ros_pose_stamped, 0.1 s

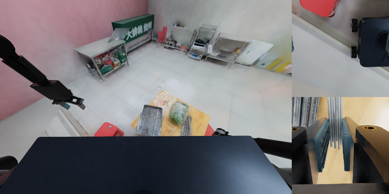R 230 -490 61, 4 -1 -100, -22 -98 0, 12. L 366 423 596, -1 0 -100, -3 -100 0, 84. Base. Camera 110 -1 1035, 61 0 -79, -1 -100 0
right_pose: {position: {x: 0.2303, y: -0.4898, z: 0.0609}, orientation: {x: 0.994, y: -0.111, z: 0.022, w: 0.002}}
right_gripper: {position: 0.0122}
left_pose: {position: {x: 0.3665, y: 0.4232, z: 0.5957}, orientation: {x: 1.000, y: -0.014, z: -0.004, w: 0.000}}
left_gripper: {position: 0.0844}
base: {forward: 0.0000, left: 0.0000, turn_left: 0.000}

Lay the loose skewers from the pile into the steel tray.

right_pose: {position: {x: 0.2306, y: -0.4889, z: 0.0664}, orientation: {x: 0.993, y: -0.116, z: 0.037, w: 0.005}}
right_gripper: {position: 0.0000}
left_pose: {position: {x: 0.3665, y: 0.4233, z: 0.5957}, orientation: {x: 1.000, y: -0.014, z: -0.004, w: 0.000}}
